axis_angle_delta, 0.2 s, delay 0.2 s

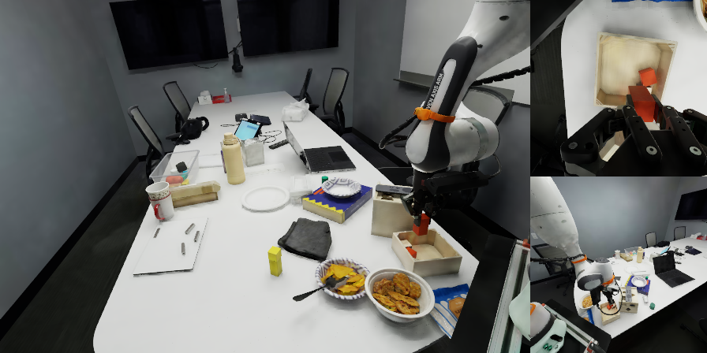R 284 -195 129, -1 0 -100, 63 78 0, 29. Camera 109 562 630, 66 -62 -43, -72 -69 -10

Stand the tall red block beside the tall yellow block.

position: 7.2 11.3 0.3; rotation: 0.01 -0.03 1.00 11.6; gripper: 0.1
